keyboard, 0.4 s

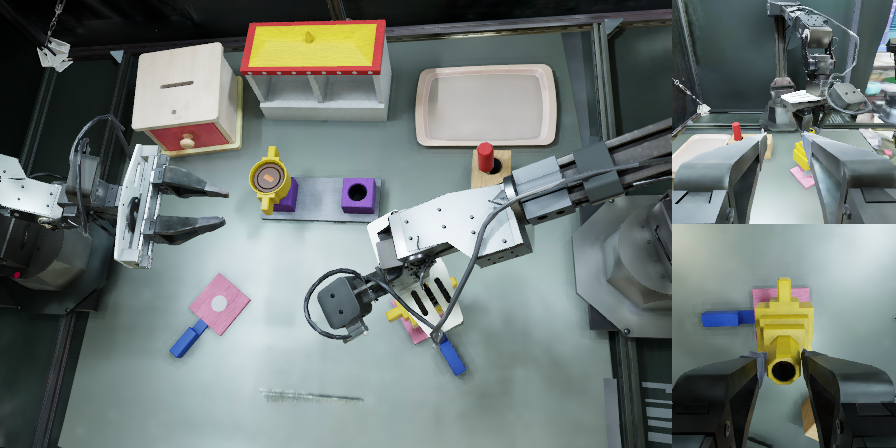R -23 726 174, -2 100 0, -43 -1 90, 24. L -254 595 255, 100 -1 -8, -8 0 -100, 28. Camera 854, -17 92 35, 98 18 0

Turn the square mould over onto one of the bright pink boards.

R> a1 f11 x12
